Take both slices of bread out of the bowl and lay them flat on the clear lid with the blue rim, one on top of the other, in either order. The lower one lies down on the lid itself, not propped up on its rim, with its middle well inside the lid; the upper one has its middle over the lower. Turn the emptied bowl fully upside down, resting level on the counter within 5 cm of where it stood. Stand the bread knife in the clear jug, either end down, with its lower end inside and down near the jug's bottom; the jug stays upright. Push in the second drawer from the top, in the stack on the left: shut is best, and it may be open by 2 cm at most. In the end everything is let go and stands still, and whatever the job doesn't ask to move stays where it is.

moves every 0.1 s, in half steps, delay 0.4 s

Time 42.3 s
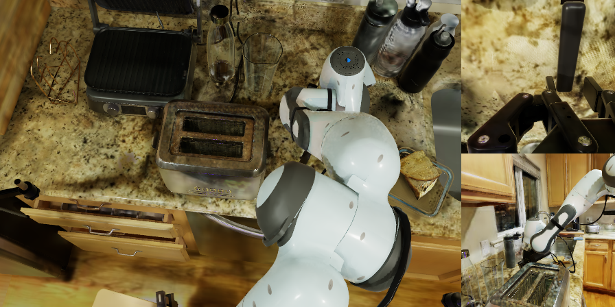C566 R568756401511596526410499543036e533639285

R503500497
R504500499
hold
hold
hold
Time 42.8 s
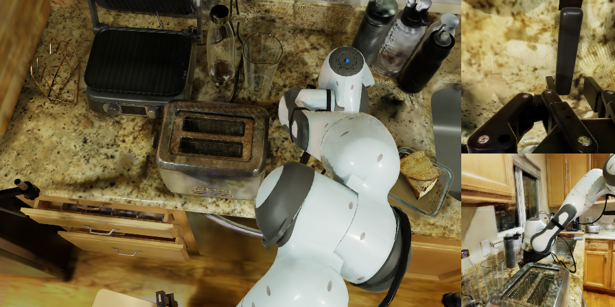C566 R567756400511596525409499542036e533638285

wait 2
R499518504500496500500
R498534506500494500500
R498542506500494500500
R498546508500494500500
R499540512
R501530517502494499500
R503520520505496497494
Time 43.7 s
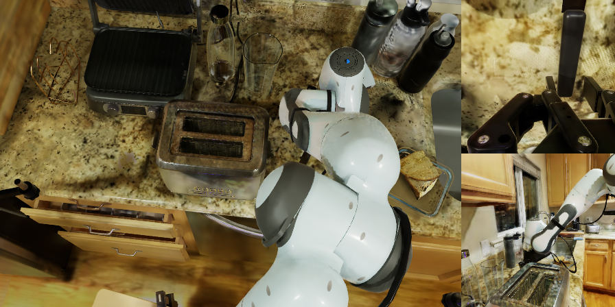C566 R567757399511596524409500542036e533638285

R506514523505496497494
R506514523505496497465
R506514521505496497470
R506514521504496499471
R506512516502496499480
